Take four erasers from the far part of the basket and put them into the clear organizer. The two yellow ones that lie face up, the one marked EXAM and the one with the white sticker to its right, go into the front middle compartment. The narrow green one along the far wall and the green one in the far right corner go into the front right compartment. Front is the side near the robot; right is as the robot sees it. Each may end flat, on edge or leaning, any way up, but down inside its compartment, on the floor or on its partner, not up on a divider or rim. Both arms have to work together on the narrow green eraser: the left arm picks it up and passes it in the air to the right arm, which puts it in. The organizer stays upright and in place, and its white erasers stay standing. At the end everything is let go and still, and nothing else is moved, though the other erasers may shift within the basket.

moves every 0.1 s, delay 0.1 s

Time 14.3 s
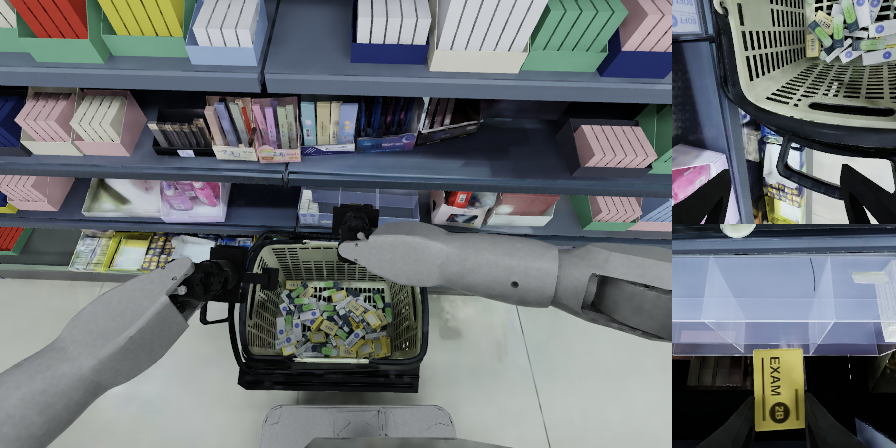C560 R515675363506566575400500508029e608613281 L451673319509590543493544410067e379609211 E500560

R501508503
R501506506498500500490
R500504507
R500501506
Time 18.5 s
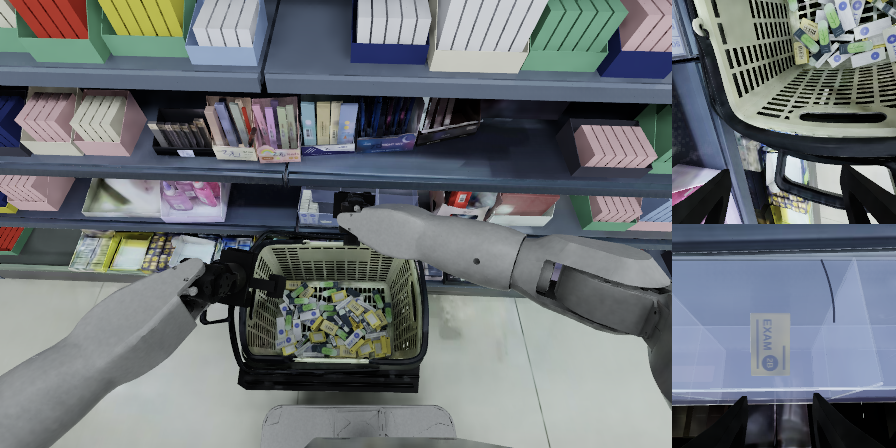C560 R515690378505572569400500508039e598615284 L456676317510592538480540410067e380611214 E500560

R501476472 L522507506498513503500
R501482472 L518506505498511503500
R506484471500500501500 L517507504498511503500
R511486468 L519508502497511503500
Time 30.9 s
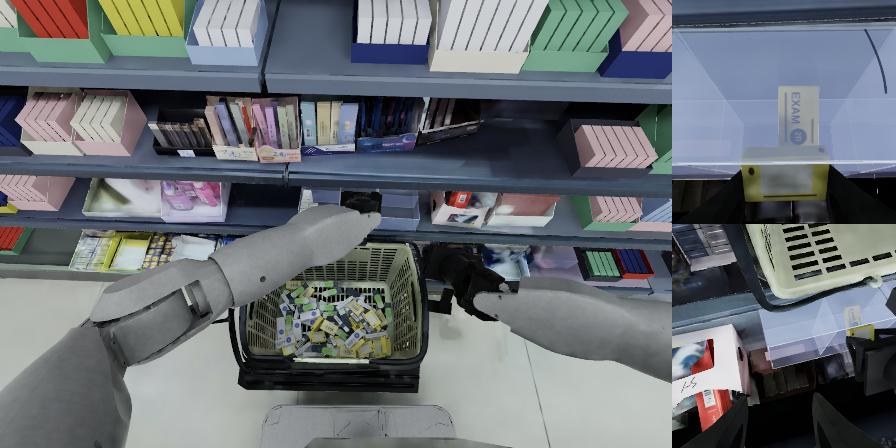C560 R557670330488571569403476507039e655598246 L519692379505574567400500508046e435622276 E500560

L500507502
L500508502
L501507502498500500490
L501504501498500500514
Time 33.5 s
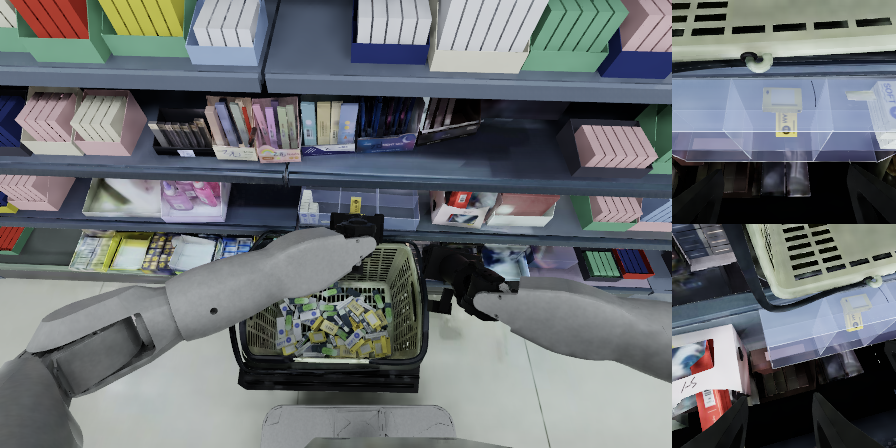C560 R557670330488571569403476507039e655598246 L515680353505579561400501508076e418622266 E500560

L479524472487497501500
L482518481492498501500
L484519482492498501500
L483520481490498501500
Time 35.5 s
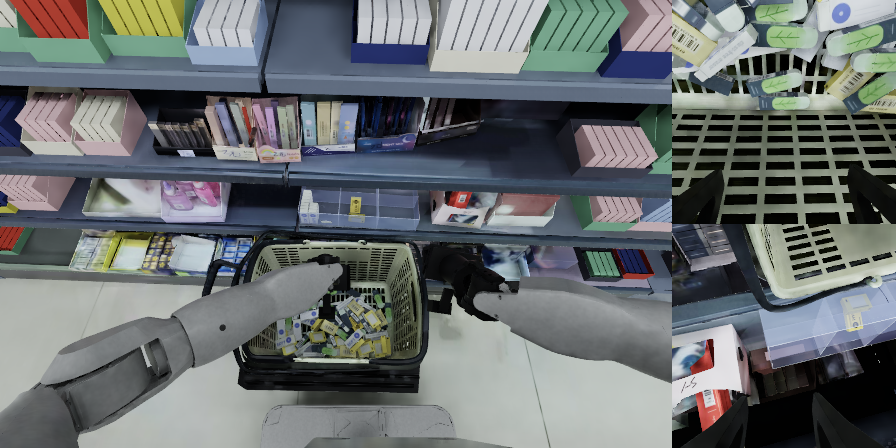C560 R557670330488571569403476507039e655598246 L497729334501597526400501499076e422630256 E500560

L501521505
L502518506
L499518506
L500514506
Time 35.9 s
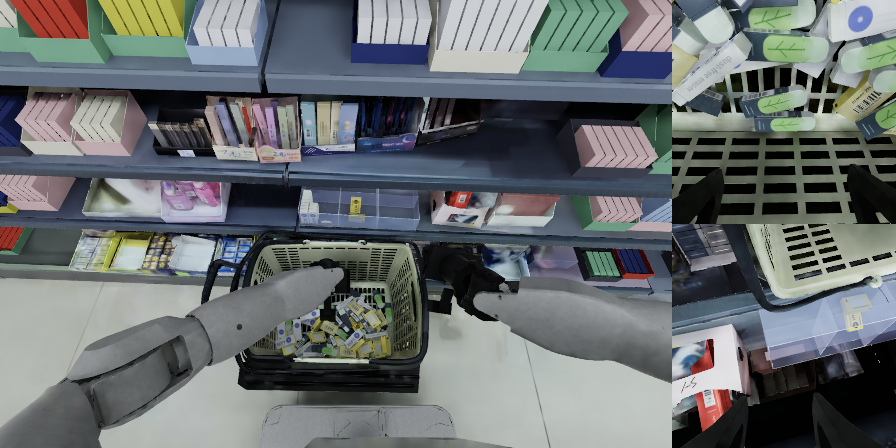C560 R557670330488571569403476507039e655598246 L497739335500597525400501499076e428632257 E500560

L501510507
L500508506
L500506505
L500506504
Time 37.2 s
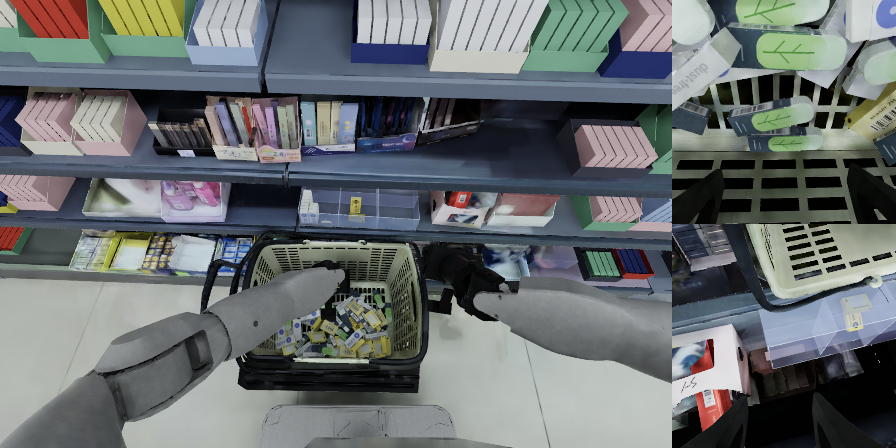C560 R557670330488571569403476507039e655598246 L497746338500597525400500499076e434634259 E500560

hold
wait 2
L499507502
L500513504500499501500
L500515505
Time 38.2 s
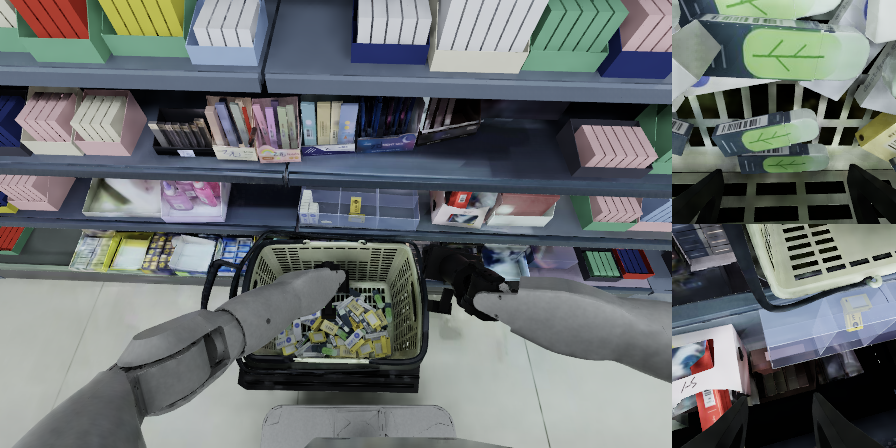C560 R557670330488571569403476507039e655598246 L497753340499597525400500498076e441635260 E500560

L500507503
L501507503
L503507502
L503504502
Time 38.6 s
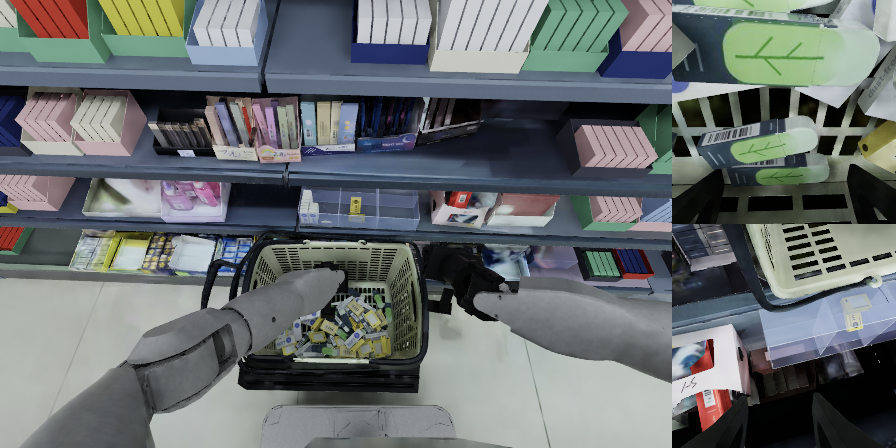C560 R557670330488571569403476507039e655598246 L496756341499597525400499498076e444635261 E500560

L502501501500499500475
L502500500500499500475
L501500499500500500485
L501500499500500500492
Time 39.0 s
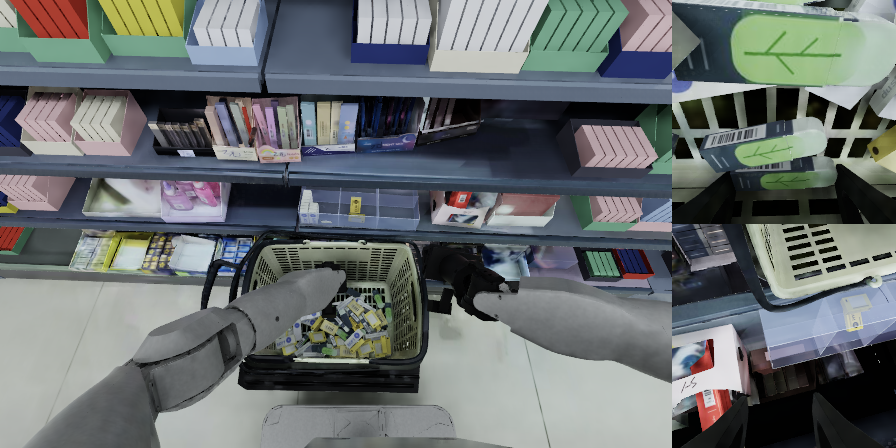C560 R557670330488571569403476507039e655598246 L497757341499597526400500498060e445635261 E500560

L501500499500500500492
L500500499500500500492
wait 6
L500492500
L500485499
L504474495498499496490
L498468492496498495490
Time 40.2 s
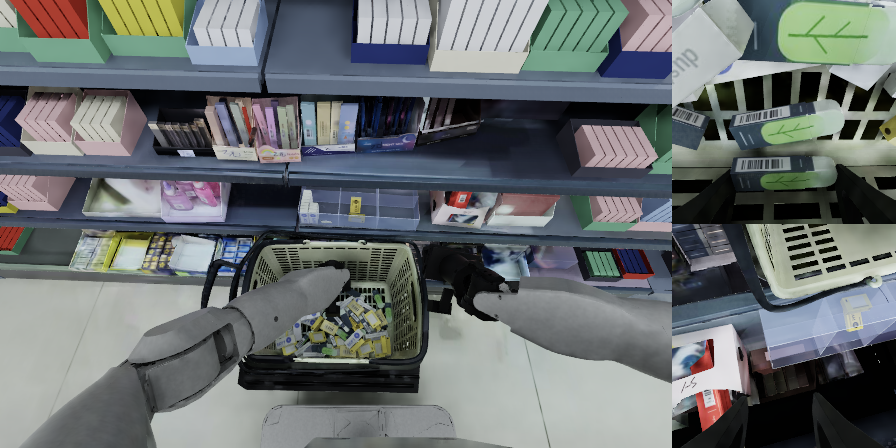C560 R557670330488571569403476507039e655598246 L500752341500597526400501498060e443635261 E500560

L495479494497498497490
L497480491496498495490
L502475485494497491490
L511470483494497488490
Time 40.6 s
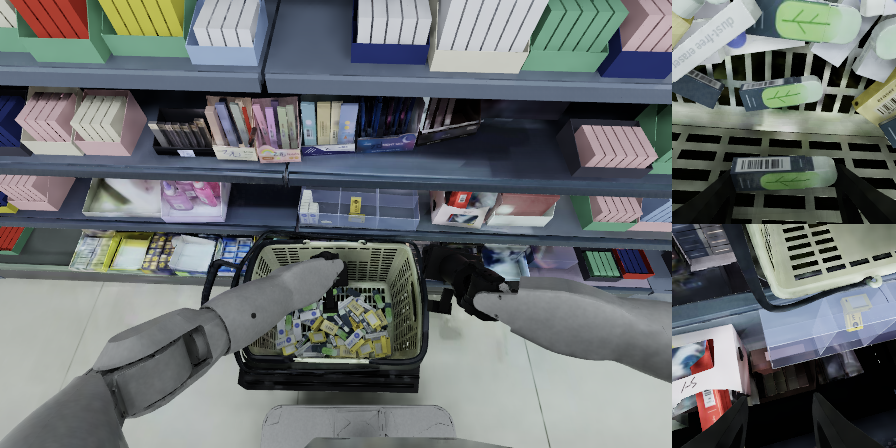C560 R557670330488571569403476507039e655598246 L500741339506598521400508494060e433633259 E500560

L504470486494497489490
L501470485493496490490
L502472485493496490490
L506471487492496489490
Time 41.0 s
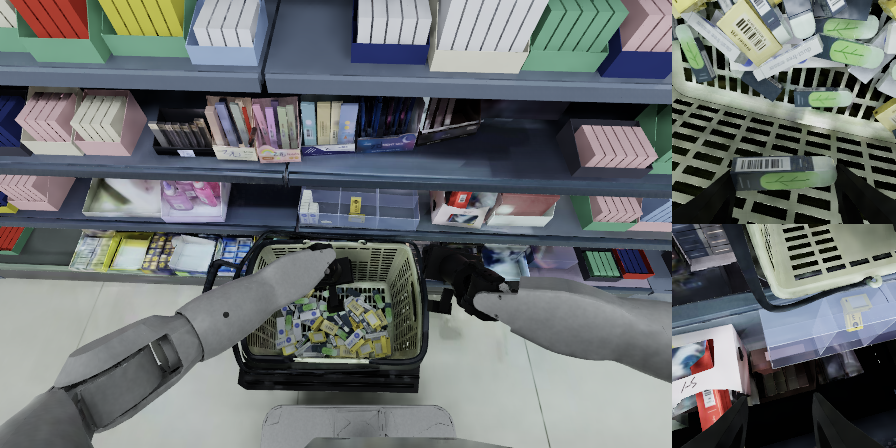C560 R557670330488571569403476507039e655598246 L504728334522597514404523488060e424632256 E500560

L509470488491496487490
L506478493494497490490
L506480497494497490490
L510477498492496486490
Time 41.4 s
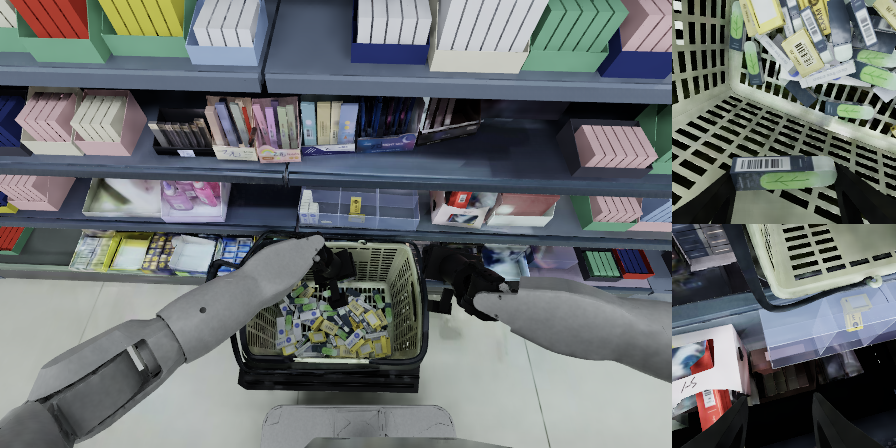C560 R557670330488571569403476507039e655598246 L508717332536593506409537480060e419630253 E500560

L514472499490495483490
L512472502491495484490
L512473502490495484490
L514474500490495484490
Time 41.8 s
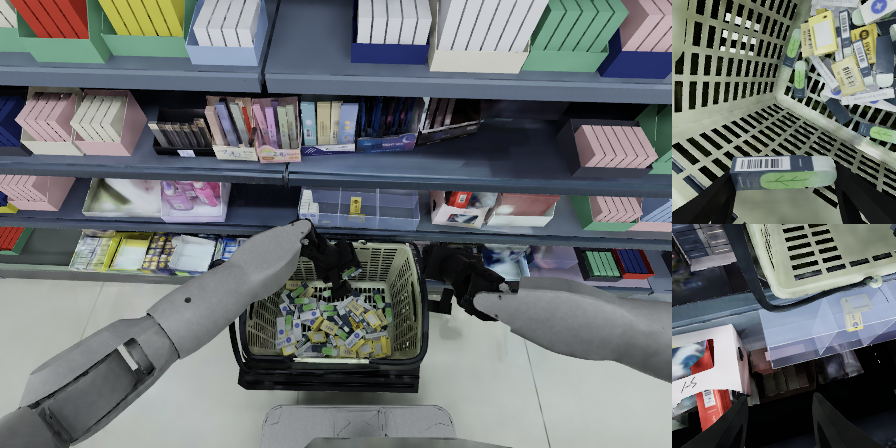C560 R557670330488571569403476507039e655598246 L514706332555583497421552468060e418630253 E500560

L514475501490494484490
L513476501490494484490
L513475501490495484490
L514474501490495484490e498498502
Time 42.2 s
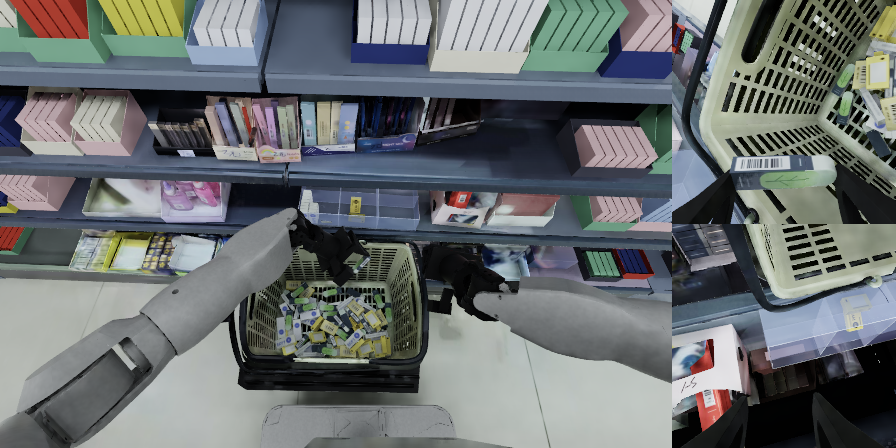C560 R557670330488571569403476507039e655598246 L519694333573568492437563454060e418630253 E500560

R493500502 L518475502490495484490e502499504
R487499503 L520476504491495484490
R479498505 L523478510492494485490
R476498505 L528480510493495486490
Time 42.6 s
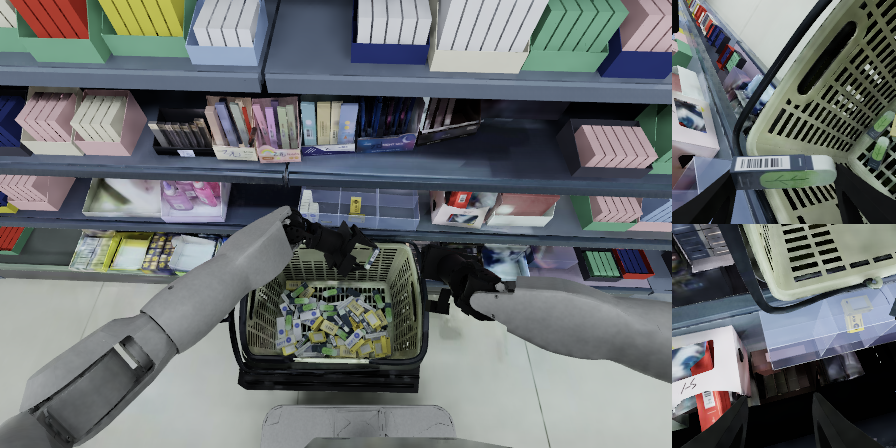C560 R555671330489571569403477508039e654599247 L525685334587549490455567441060e419631253 E500560

R482498505 L524488505495497490490
R485498505 L520492503496498492490
R487498505 L516492504496498492490
R488498505 L513493505496498493490
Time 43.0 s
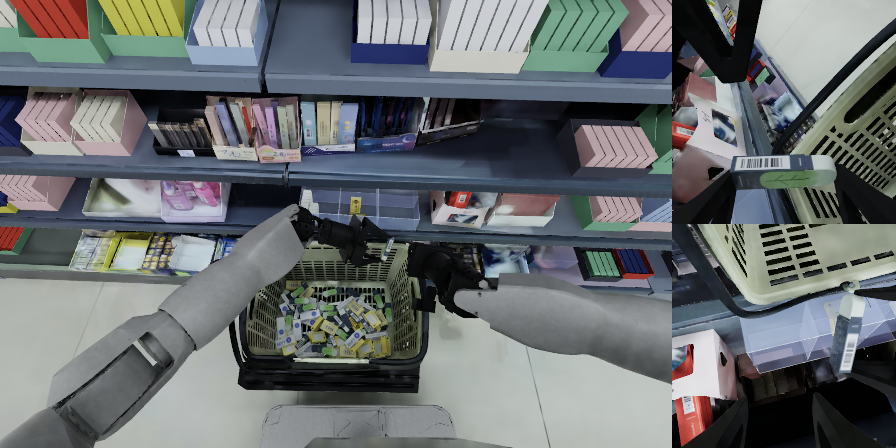C560 R548670332488572569403476508039e650602250 L534680336593536490467567434060e425633254 E500560

R488497504 L513494504497498494490e507500505
R491498504 L511494503498499495490e505499505
R495499503 L505497502
R495499503 L504495505499499498490
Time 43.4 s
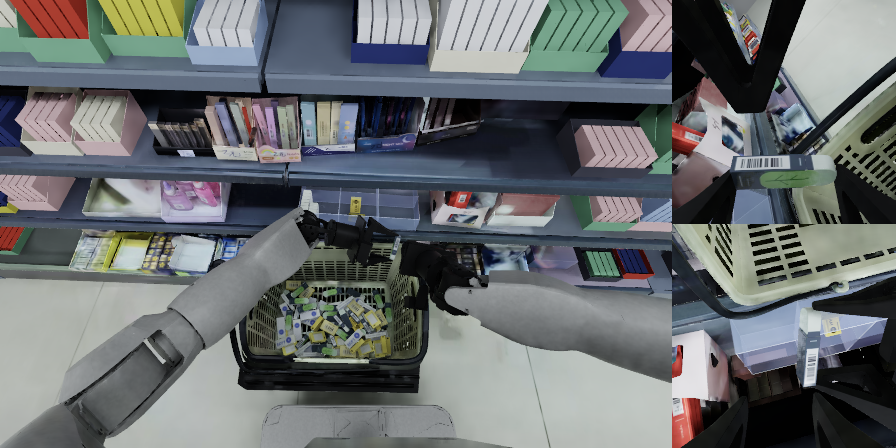C560 R545670332488571569403476508039e648604252 L538679337595529491473566430060e427633255 E500560

R493499503 L506494505499499497490
R491498504 L507494504498499497490
R490497504 L508495503498499497490
R493498504 L506495503499499497490
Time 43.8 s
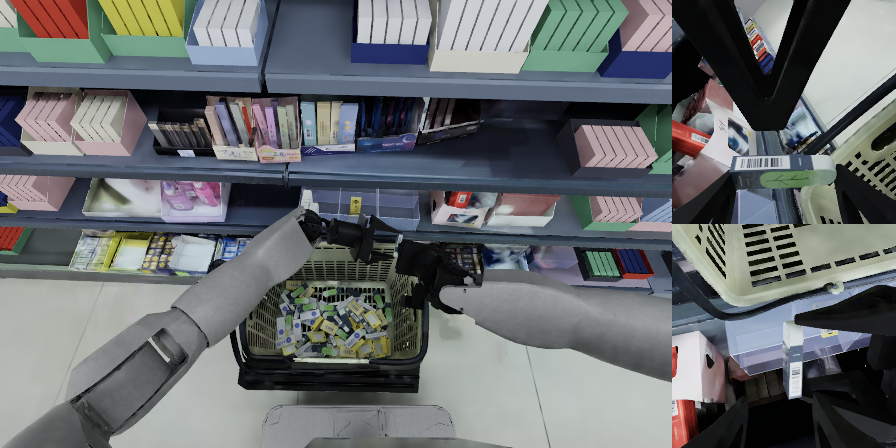C560 R543670333488572569403476508039e646605253 L540677338596526491476566429060e429634256 E500560

R496498503 L503497503
R499499502 L501498502
R500499502 L500498502
R500499502 L500498501
R500498502 L500498501
R499499501
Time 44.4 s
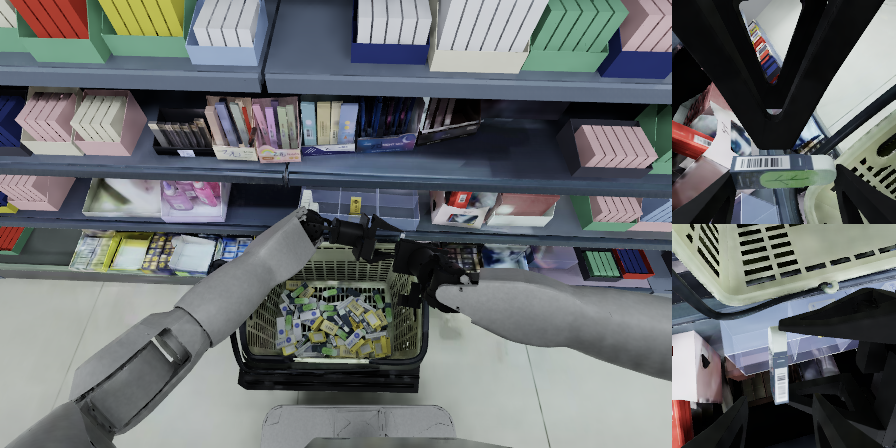C560 R542670333488571569403476508039e645606254 L540677338597525492477566428060e430634256 E500560

R499499501
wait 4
R499505503
R498511506
R497514507
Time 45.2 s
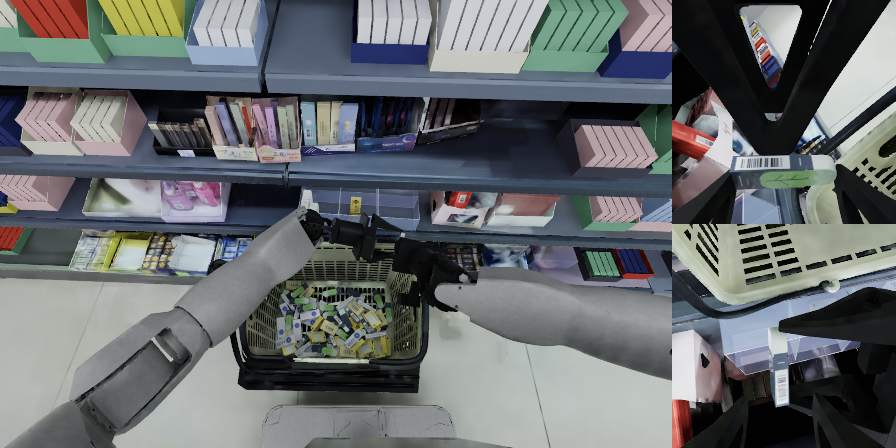C560 R542671335488571569403476508039e645606255 L540677338597524492477566428060e430634256 E500560

R497513505
R497511503
R498509502
R498508501
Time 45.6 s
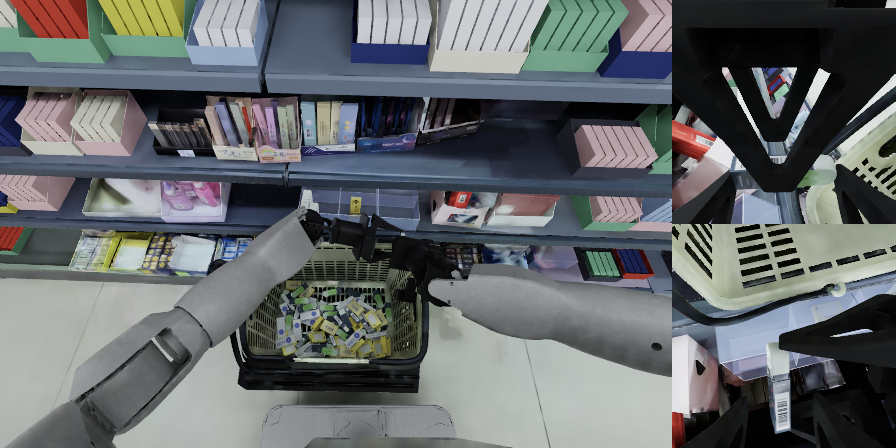C560 R541674338489571569403477508039e642608256 L540677338597524492477566428060e430634256 E500560

R498508501
R499508502
R499508502
R499506501
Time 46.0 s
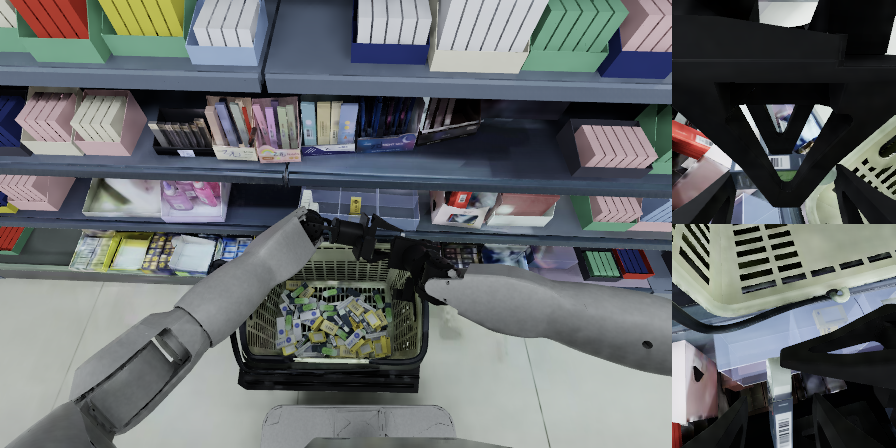C560 R541677339489571569403477508039e641609256 L540677338597524492477566428060e430634256 E500560

R499503499500500501467
R499501498500500501466
R499501498500500501479
R500501498500500501492
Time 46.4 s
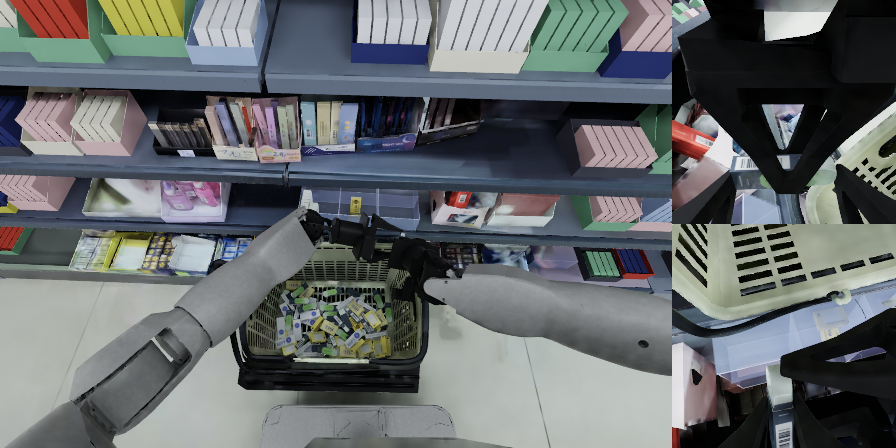C560 R540678339488571570403476508014e641609256 L540677338597524492477566428060e430634256 E500560

R500501498500500501492
R499501499500500500492
R499500499
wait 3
L500499501500500500517
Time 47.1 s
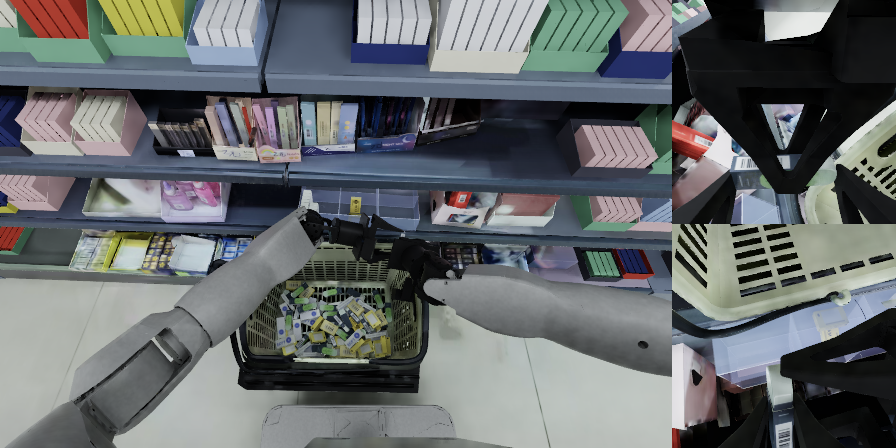C560 R540678339488571570403476508014e641609256 L540677338597525492477566428060e430634256 E500560

L500499501500500500517
L500500500500500500512
hold
hold
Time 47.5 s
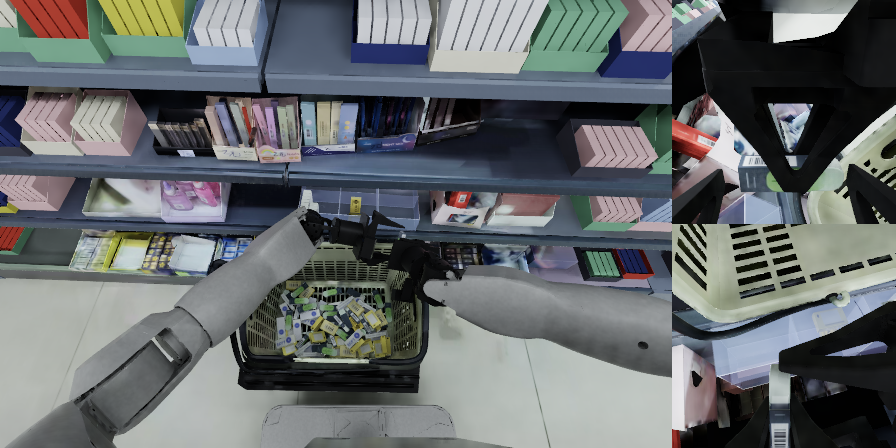C560 R540678339488571570403476508010e641609256 L541676338597524492478566428075e430634256 E500560

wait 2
L494498501
L487497501
L474494502
L463492503
L468496503
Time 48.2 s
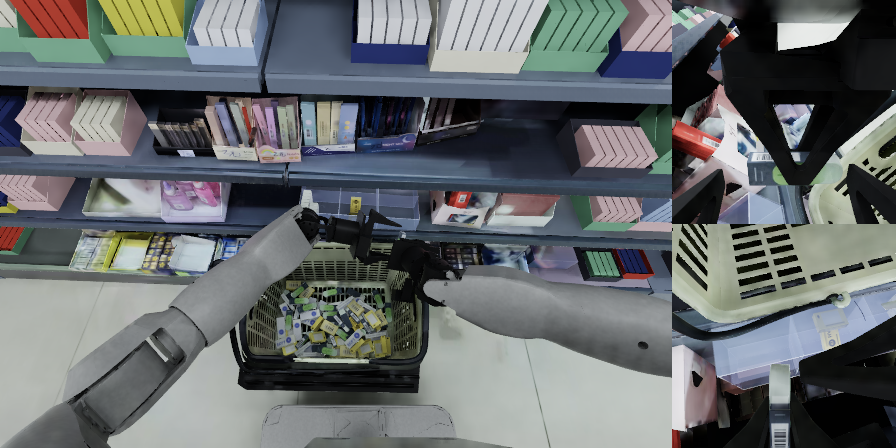C560 R540678339488571570403476508011e641609256 L537674339597522491478566428075e427633255 E500560

R501499504500500499490 L469497499
R503498508501500497490 L468494494
R504497510501500496490 L467491492
R505494519502500493490 L462495490
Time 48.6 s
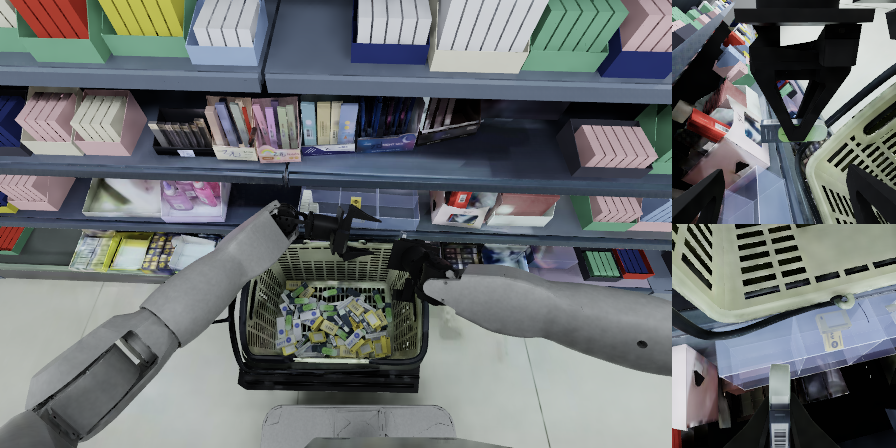C560 R541679340490571569403478508010e640609257 L525670339597523492478567429075e418630253 E500560

R507493524503500491490 L458498488
R506492527504500491490 L462497485
R506493527503500491490 L464497483
R508496528503500491490 L464496483
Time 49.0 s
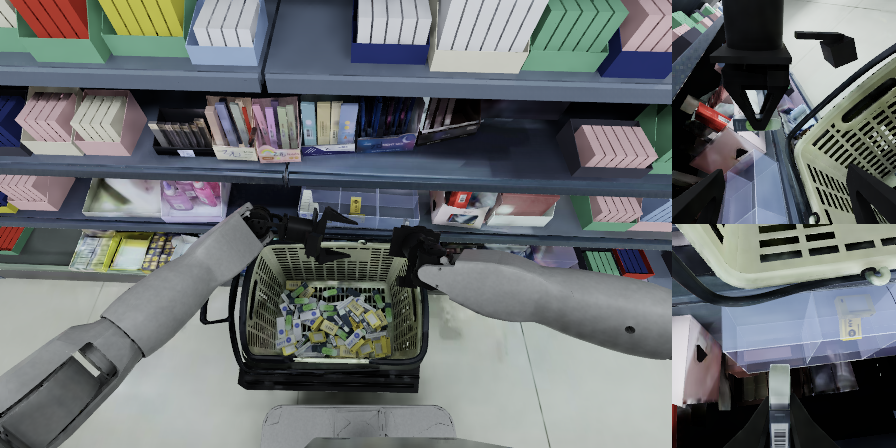C560 R544676348498570572401490507010e638608261 L511668335597523492479567429075e408626249 E500560

R507496527503500492490 L465496484
R504496517502501496490 L476500490
R503500514 L481499491e489496487
R504503515500500499490 L482497491e490497487
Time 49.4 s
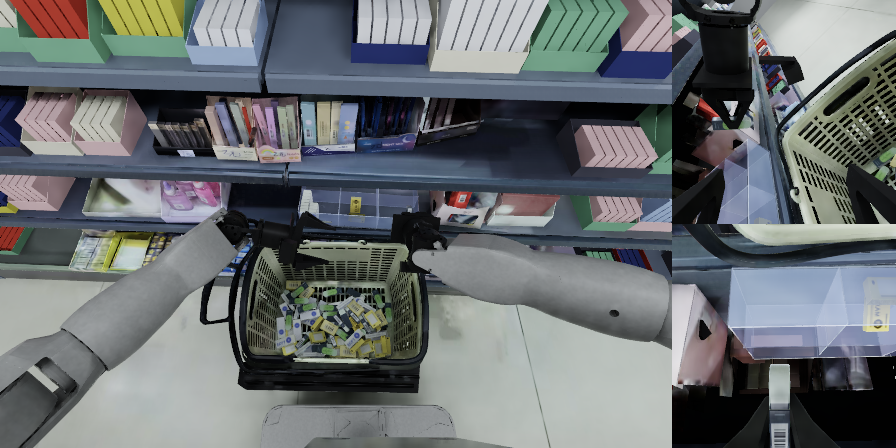C560 R546675356504568573400498508010e635607266 L499666332597524492478566428075e399622243 E500560

R505504516 L485497488
R504502514 L485502488
R502500512 L485502492
R501500507 L490500495
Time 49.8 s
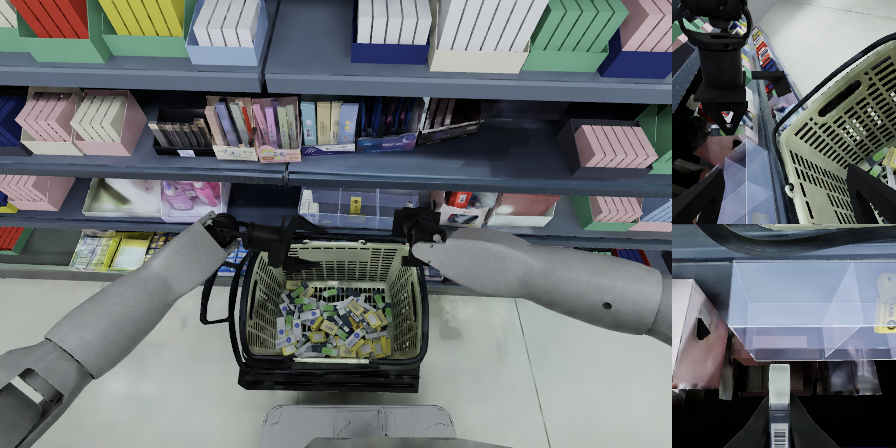C560 R548677360505568573400499508010e634607267 L495665329597523492478566428075e396621240 E500560

R501501506 L493499496
R501501507 L494499495
R502502508 L492499495
R502501509499500500490 L491499495
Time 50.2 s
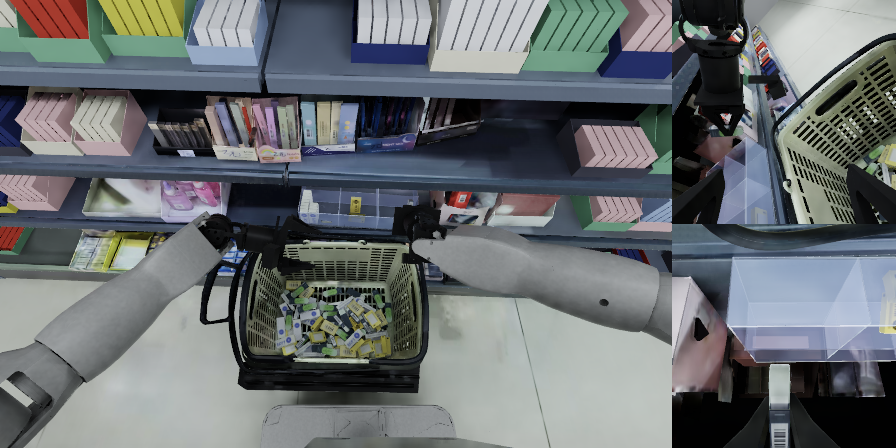C560 R549678362505568573400500508010e634607267 L493664328597523492478566428075e394620239 E500560

R501501509 L490500495e497500491
R500499507e497503499 L493500495e499502492
R500499504e498504498 L498502495
L502503494
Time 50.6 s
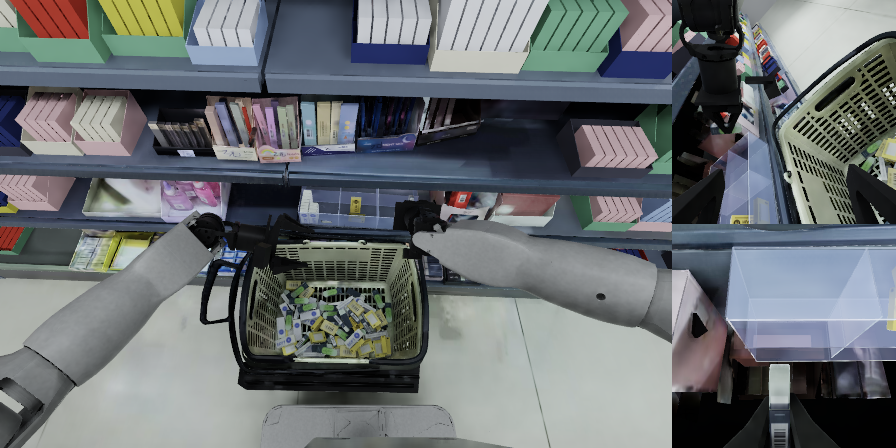C560 R550677365505568573400499508010e633607268 L489663328597524493478567429075e393619237 E500560

R499504497 L501502496
R499503498 L500501498
L500502498
L500501498
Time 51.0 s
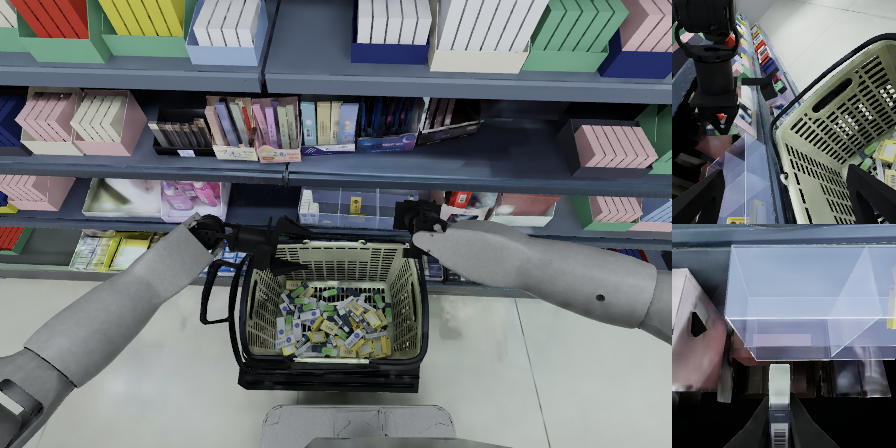C560 R549678365505569573400499508010e633608268 L489664327597524492478566428075e393619237 E500560

hold
hold
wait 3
R501503507
R501507513499500499490
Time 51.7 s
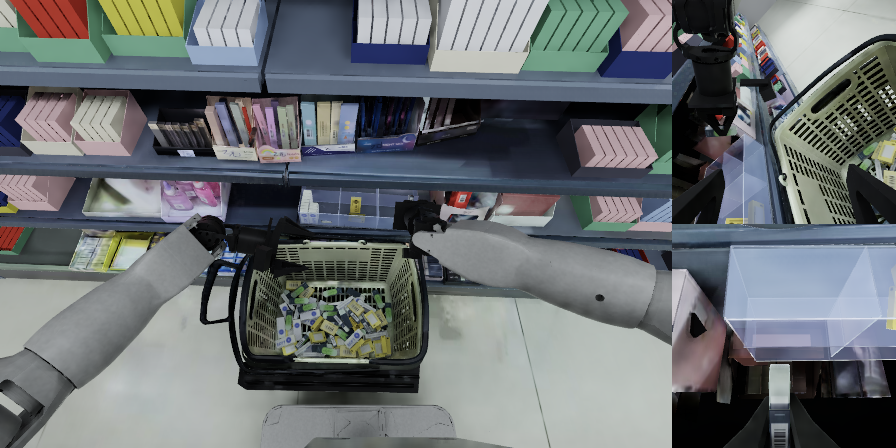C560 R549678365505569573400499508010e632608268 L489664327597524492478566428075e393619237 E500560

R502512519497500499490
R500514522495500500490
R501514520495501501490
R501513516496501500490
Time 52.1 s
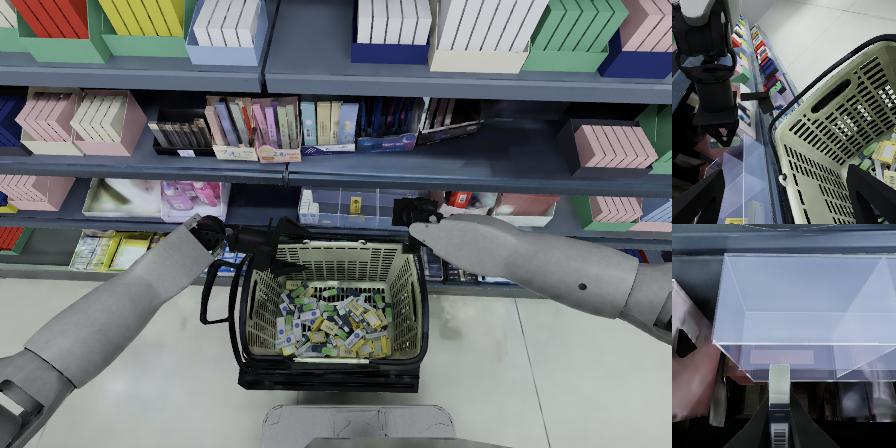C560 R550685371505573569400500507010e628609270 L489664327597524492478566428075e393619237 E500560

R500509507
R499509504497500500490
R498510502496500501490
R500511503496500501490
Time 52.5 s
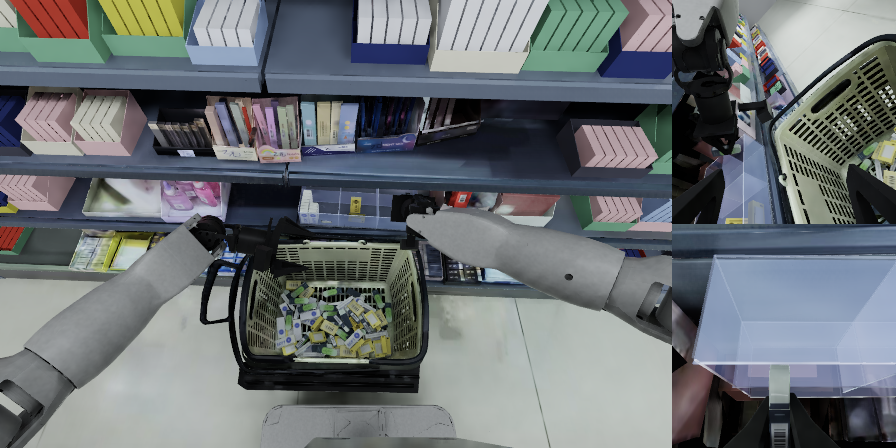C560 R550689374505576565400500508010e625610272 L489664327597524492478566428075e393619237 E500560

R500508502
R500506502498500500490
R500506502497500500490
R499507502
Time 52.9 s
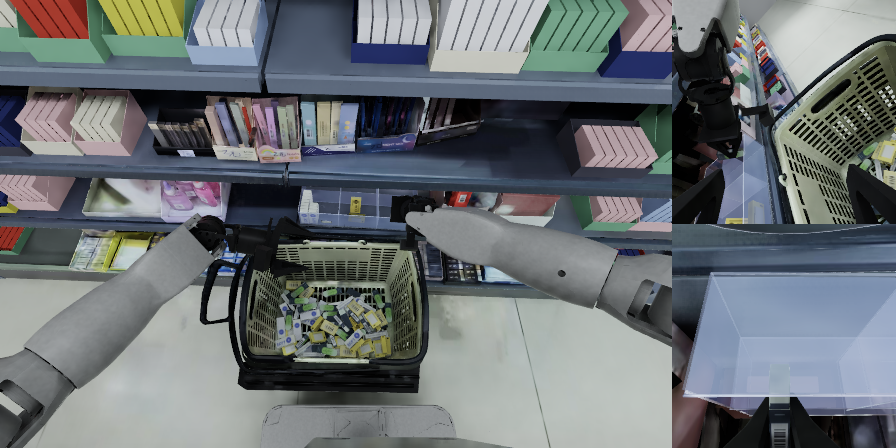C560 R550693375505578562400500508010e623611273 L489664327597524492478566428075e393619237 E500560

R500506502498500500490
R500504502
R500501501499500500514
R499499501499500500513
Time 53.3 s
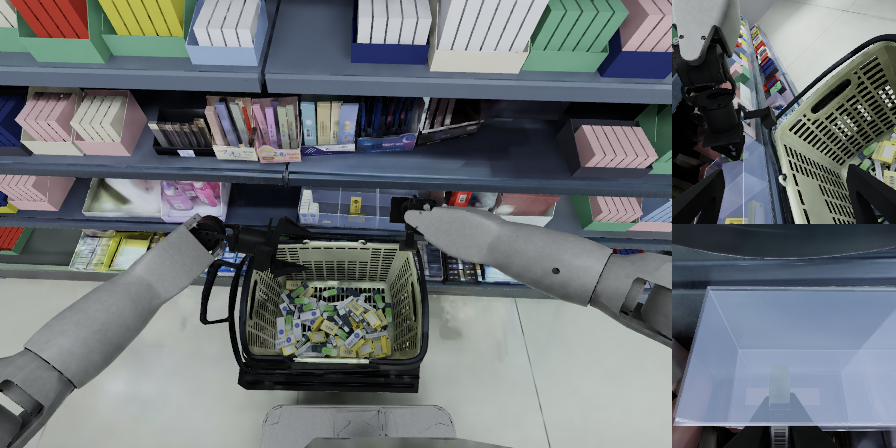C560 R550695375505580560400500507011e622611274 L489664327597524492478566428075e393619237 E500560

R500499501500500500511
hold
R500498501
hold
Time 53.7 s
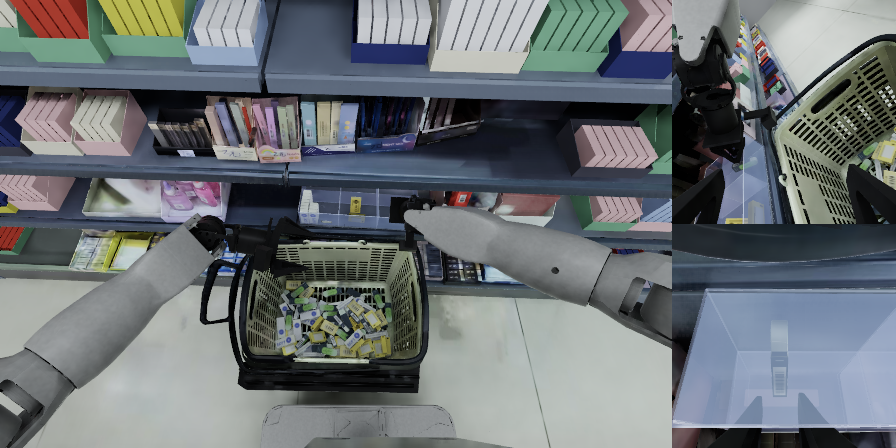C560 R550695375505580560400500507021e622611274 L489664327597524492478566428075e393619237 E500560

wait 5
R500493497502500500500
R500486494503500500500
R498477485505500500500
R500473479507501499500
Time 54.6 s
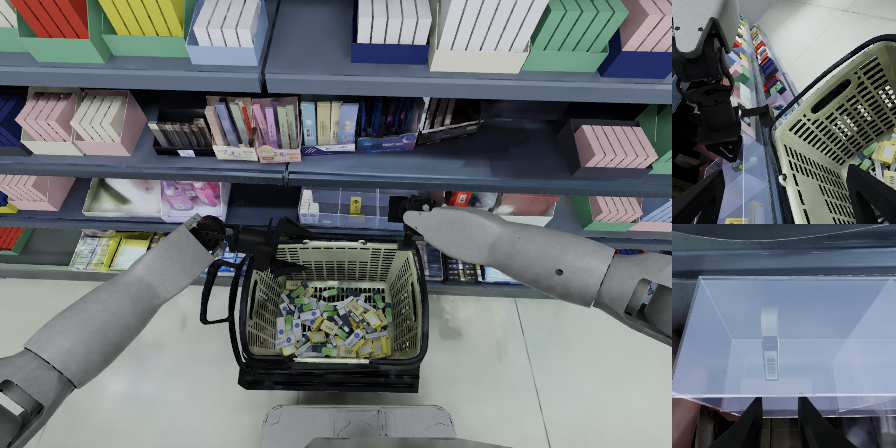C560 R549691374504578563400500507021e624611273 L489664327597524492478566428075e393619237 E500560

R498477470504500500507
R495485464500500500507
R495488462499500500505
R491495463497498500506
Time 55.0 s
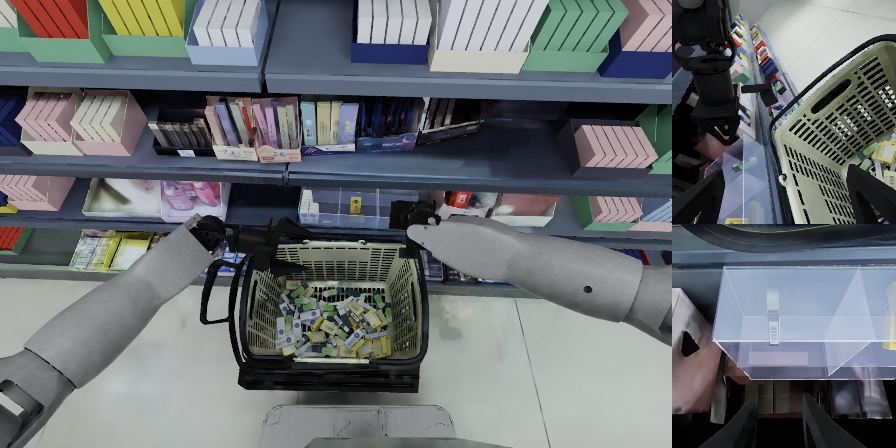C560 R547681364506574567400500508027e630609269 L489664327597524492478566428075e393619237 E500560

R488502462495496499505
R488506463493496499500
R485515468491495498500
R484523474489493498500e491510497
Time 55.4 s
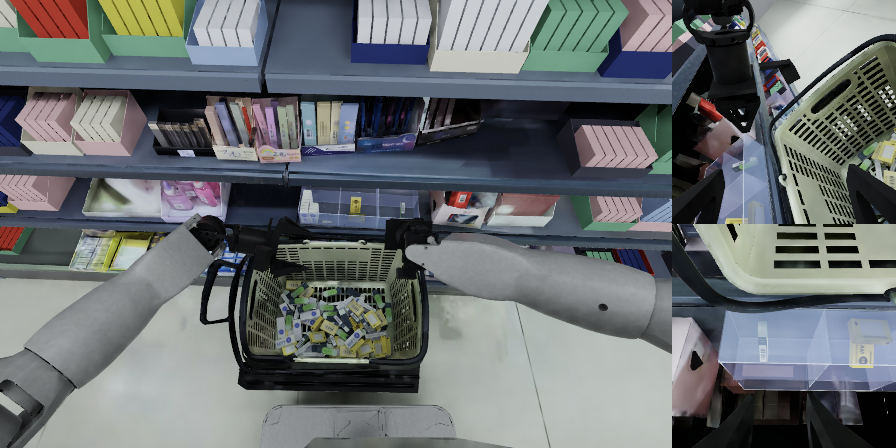C560 R543682350503578562400502503032e632610266 L489664327597524492478566428075e393619237 E500560

R485526479489493497500e488511499
R481529478488493498500
R481530478488493497500
R483527481489493497500
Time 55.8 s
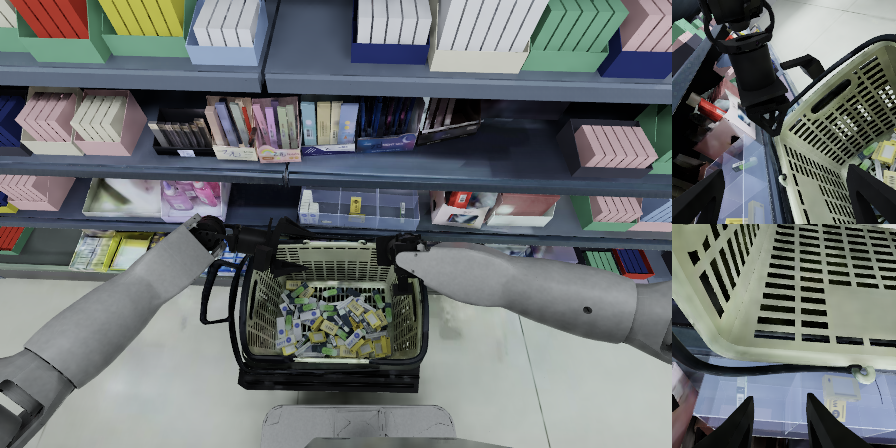C560 R537691342502587550400506493032e629613266 L489664327597524492478566428075e393619237 E500560

R485529483489494497500
R487532484488494496500
R490529486489495495500
R491530487489495495500
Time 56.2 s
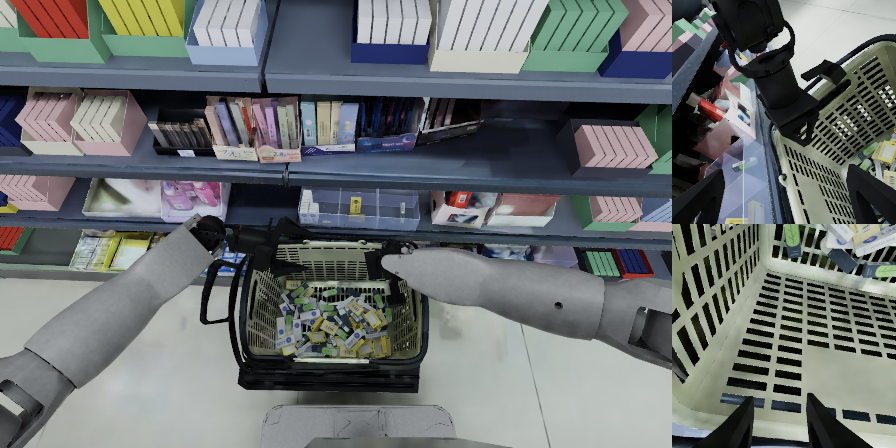C560 R533703336503593536402509484032e622616269 L489664327597524492478566428075e393619237 E500560

R493533489488494493500
R496530491490495494500
R495530491490496494500
R495532491489496494500
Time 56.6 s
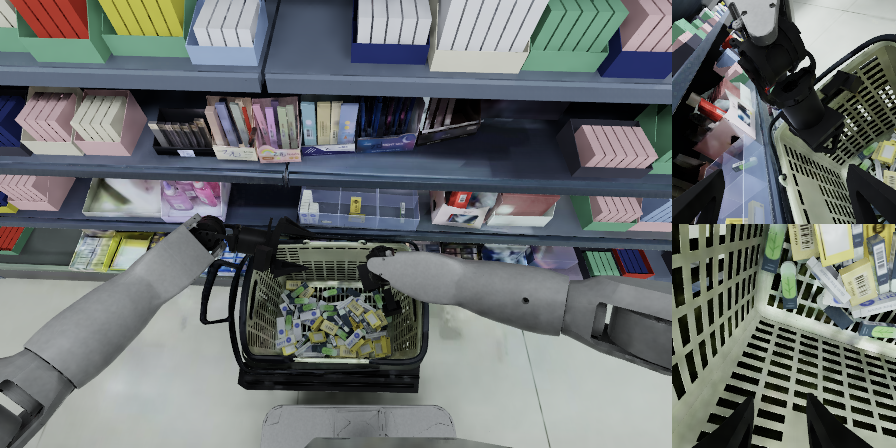C560 R531716330509597521404515475032e613619271 L489664327597524492478566428075e393619237 E500560

R497530494491496494500
R497531494494497496500
R499533497495498497500
R502527499497499497500
